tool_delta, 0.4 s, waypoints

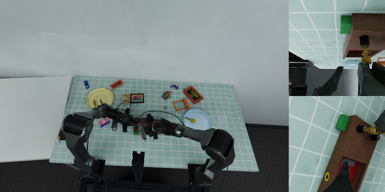R 40 931 370, -35 86 38, -30 -48 82, 58. L -27 940 386, 74 67 -6, 9 0 100, 12. Camera 1025, 2 85 53, 100 -3 0

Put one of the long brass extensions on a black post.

R500500500500500500501 L504500501499501500488
